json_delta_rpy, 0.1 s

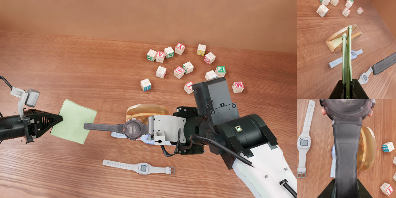R 292 -56 224, 31 50 -81, 92 7 39, 18. L 314 244 172, 46 -81 -37, -51 -58 63, 5. Camera 40 -17 805, 50 3 -87, 10 -99 2

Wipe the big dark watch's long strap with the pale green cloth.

{"right": {"grip": 0.00}, "left": {"position": {"x": 1.1, "y": 4.1, "z": 5.9}, "rotation": {"roll": 0.4, "pitch": -1.0, "yaw": 0.0}, "grip": 0.00}}
